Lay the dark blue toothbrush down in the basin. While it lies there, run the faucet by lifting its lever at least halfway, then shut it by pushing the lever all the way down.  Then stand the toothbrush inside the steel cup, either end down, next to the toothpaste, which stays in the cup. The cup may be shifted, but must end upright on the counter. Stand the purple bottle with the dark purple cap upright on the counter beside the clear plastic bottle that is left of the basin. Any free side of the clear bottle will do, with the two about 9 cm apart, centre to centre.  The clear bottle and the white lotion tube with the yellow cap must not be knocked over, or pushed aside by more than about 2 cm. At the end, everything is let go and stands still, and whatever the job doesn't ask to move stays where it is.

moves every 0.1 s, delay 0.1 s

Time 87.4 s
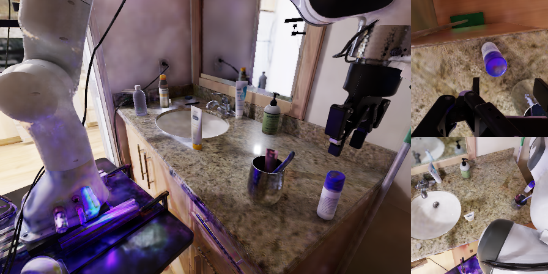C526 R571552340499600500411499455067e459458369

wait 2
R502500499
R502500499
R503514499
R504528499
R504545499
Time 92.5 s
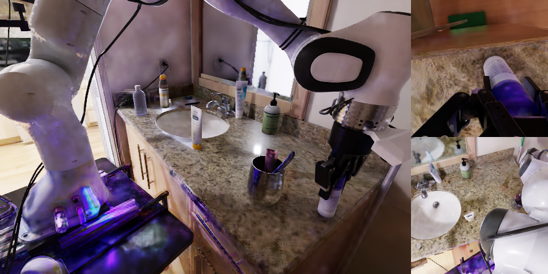C526 R573579341499600501411500455044e468465371

R511461540
R512463559497501500490
R502471574496501500490
R492477580495501501490
R478485579495501501490
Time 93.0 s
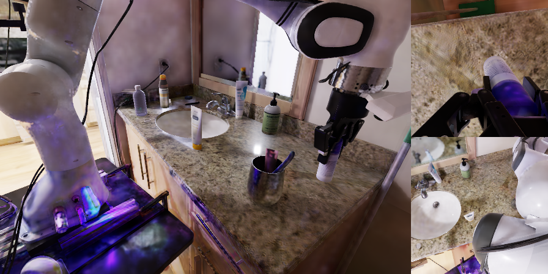C526 R576565364500600504411502454043e462461375

R467489575495501501490
R455493570495502500490
R447494566496502500490
R442495563496502499490
R440496561496501498490
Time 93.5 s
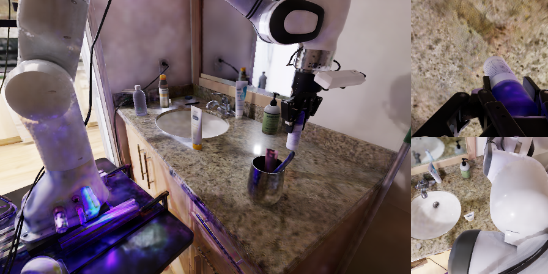C526 R563561394497600503411498455043e452456380

R437498559497501497490
R436499558497501497490
R434500556497501496490
R434500554497502496490
R433500552497505496490
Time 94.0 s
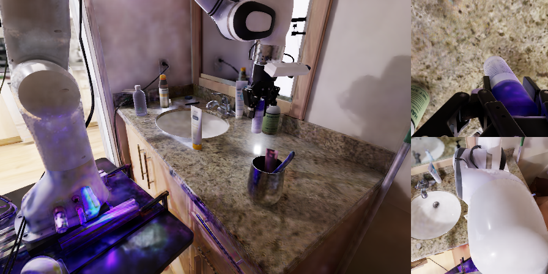C526 R542560417496600502411497455043e440449379

R433500551498508496490
R433500550498511496490
R433500549498512496490
R433500548498513496490
R433500548498514496490
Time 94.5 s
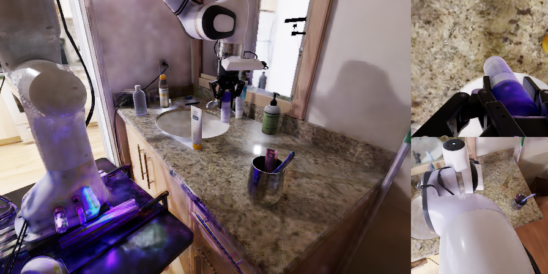C526 R516560440495600501407496464043e430445377

R434499548498514495490
R434499547499514495490
R435499547499514495490
R435499547499514495490
R435498547499513495490
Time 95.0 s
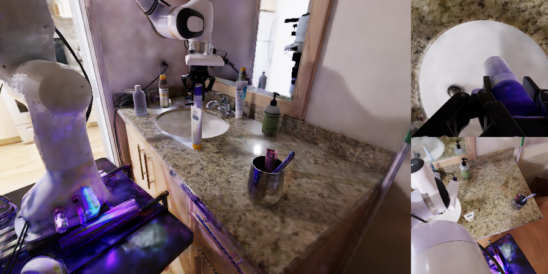C526 R489559461495600500402496480043e423444376

R436498548500512495490
R436498548500508495490
R437497549500505496490
R439496550500503496490
R443495552500502496490
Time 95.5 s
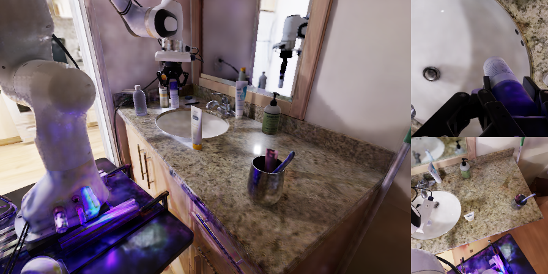C526 R458557480497600500401497491043e418444379

R451497548500502497490
R459501544499502497490
R472504536498502498490
R481505530498502497490
R493506522498502497490
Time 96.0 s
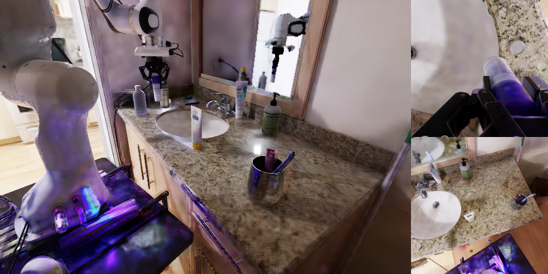C526 R440554492497600502400497491043e416444382

R500506515498501497490
R505506510498501497490
R506506508498501497490
R506506507498501497490
R506506507498501497490
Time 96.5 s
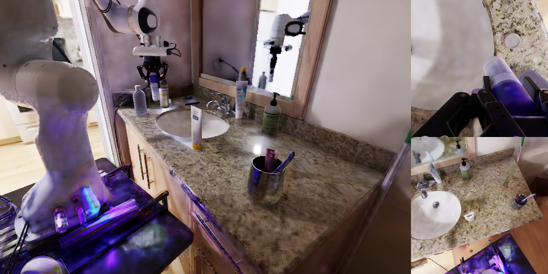C526 R438554495497600501400497491043e416445385

R505506507499501497490
R503505506
R501503504
R500501502
hold
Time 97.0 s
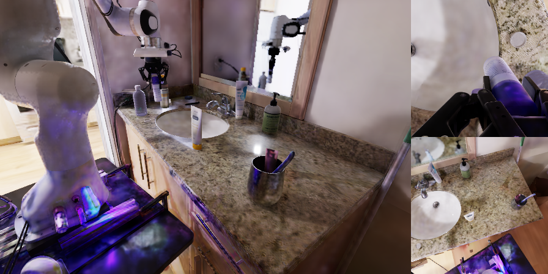C526 R439556497500600500400500492043e417446388

R501498499
R501498499
R501498499
R500498499
R500498499
R500498499
R500498499
R500499498
R499499498
R499499497
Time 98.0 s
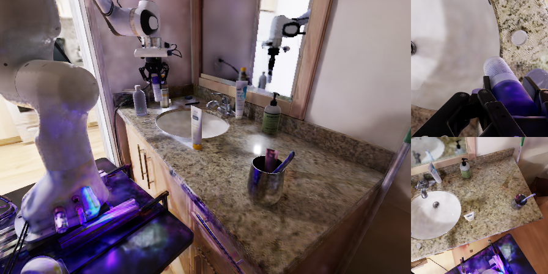C526 R440556498500600500400500492043e417446388

R499499497
R500499497
R500500497
R500501497
R500501497
R500501498
hold
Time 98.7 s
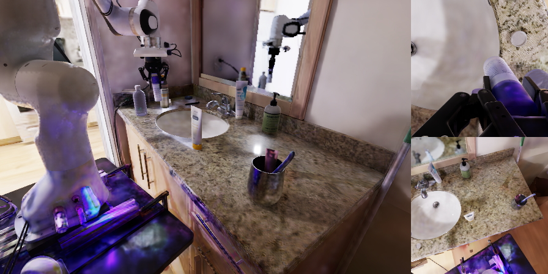C526 R439556497500600500400500492043e417446387

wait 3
R490505498500498501490
R480510495500497501490
R463517489500491501490
R450521485500487500490
R442523482500483500490
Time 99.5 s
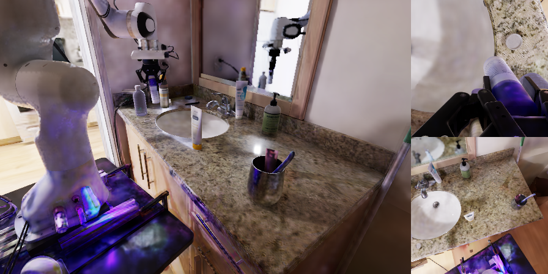C526 R434559496500600500401500488043e416445387

R442523481500481501490
R451523482500483501490
R460523485500486501490
R475525490500491501490
R485526495500495501490
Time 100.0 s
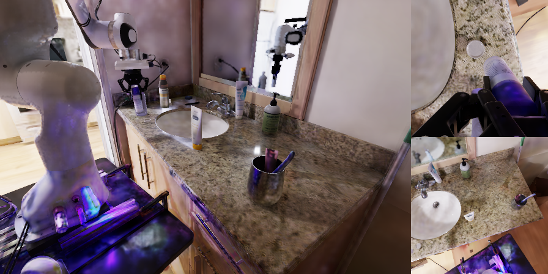C526 R414569489500600500405500469043e413445385

R494525499500497501490
R497525502
R498523505
R498523507
R498520507
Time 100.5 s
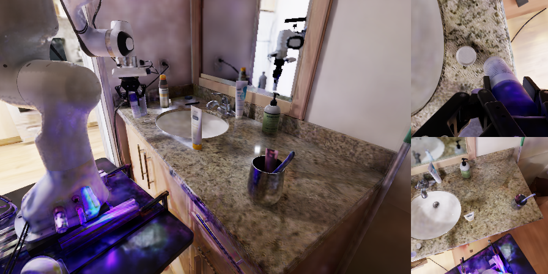C526 R413576487500600501405501468043e412445387

R498518507
R498514507
R499511507
R499509507
R499508507
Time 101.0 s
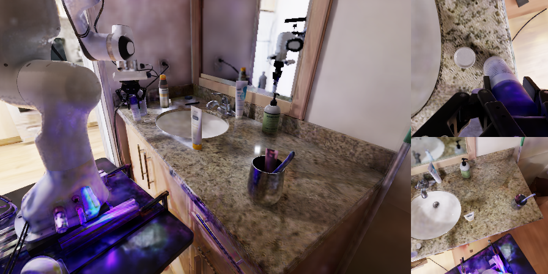C526 R413578487500600501405500467043e413446389

R499508507
R499508507
R499507507
R499505507
R499502506
R500500504
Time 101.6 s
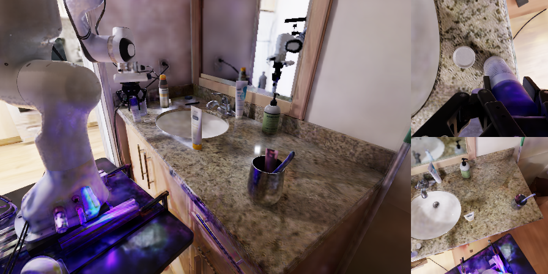C526 R413580489500600500406500467043e414447391

hold
R501500498
R501500497
R501500497
R501500497
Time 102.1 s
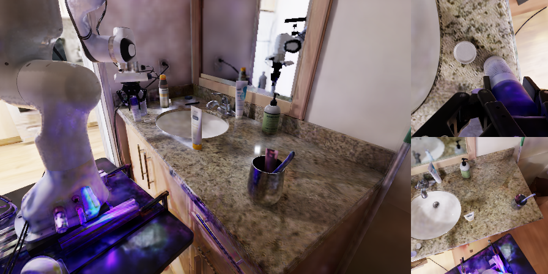C526 R413580489499600501406500467043e414447392

R501500497
R500500497
R500500497
R500500497
R500500497
R500500497
R500500497500500500524
R500500498500500500524
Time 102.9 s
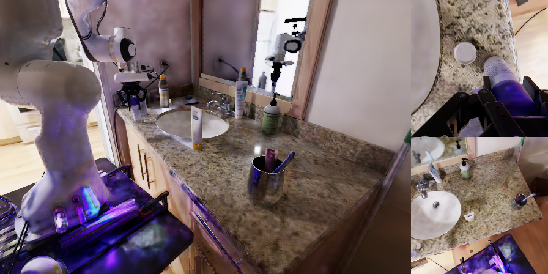C526 R413580489499600500406499467043e414447392

R500500498500500500524
R500500499500500500516
R500491501
R500483502
R500468502
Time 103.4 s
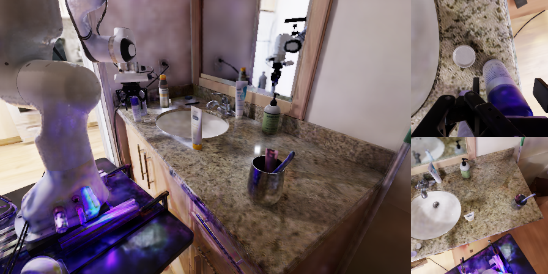C526 R413581488499600499406499467066e414447391

R500454502
R505434501
R510420499
R521419497503501501500
R529423495503501502500
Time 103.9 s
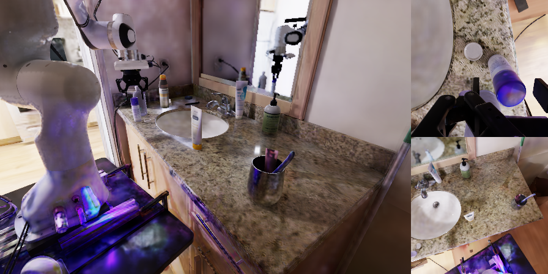C526 R416566489502600498406501466066e412445385

R532438495503501503500
R531452497502501504500
R522465500502501505500
R513474502502501505500
R502482504502501505500
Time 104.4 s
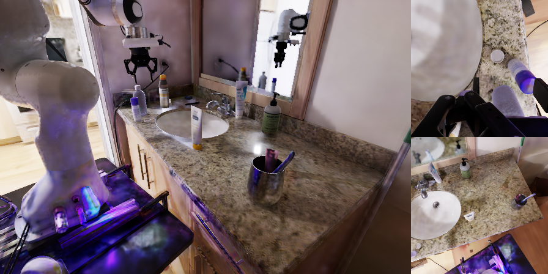C526 R430547487504600498406503466066e411443375

R495487504502501505500
R492489503502501505500
R491490503502501505500
R491491503502501505500
R491490503502501505500
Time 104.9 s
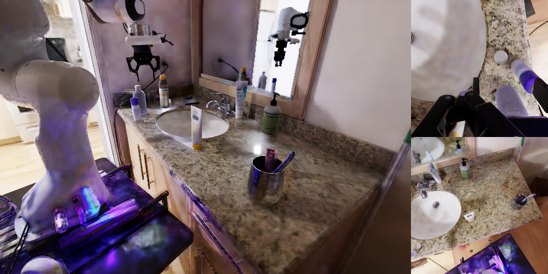C526 R432545487503600498406502466066e411443374

R493491502502501504500
R496493501
R497496500
R498499499
R498501499
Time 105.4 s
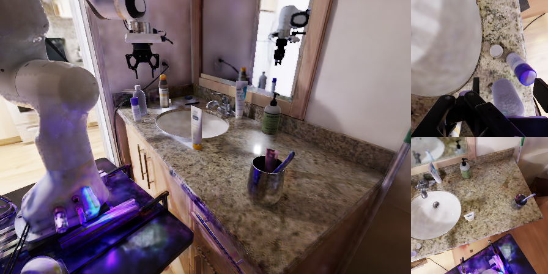C526 R431542488499600500406499467066e411443374

R498502499
R499502499
R500502499
R500502499
R500502499
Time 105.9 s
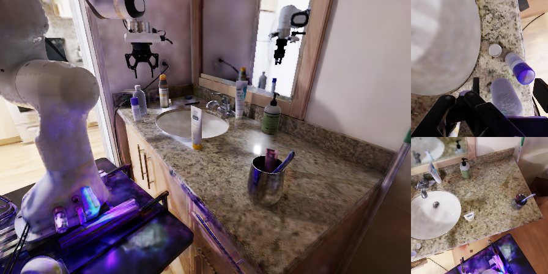C526 R430542488499600500406499467066e411443373

R500502499
hold
hold
hold
hold
hold
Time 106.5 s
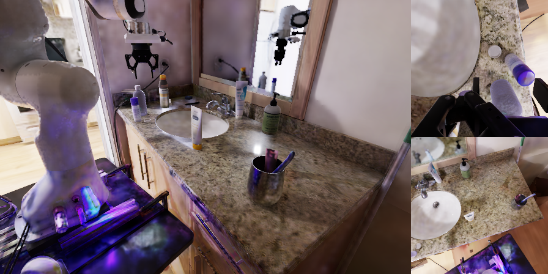C526 R430543487499600500406499467066e411443373

hold
hold
hold
hold
hold
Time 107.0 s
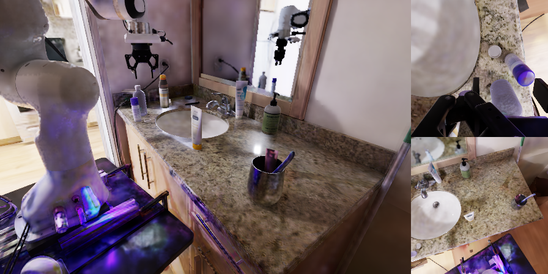C526 R430543487499600500406499467066e411443373

hold
hold
hold
hold
hold
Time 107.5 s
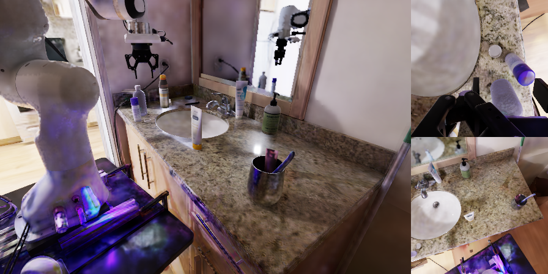C526 R430543487499600500406499467066e411443373

done
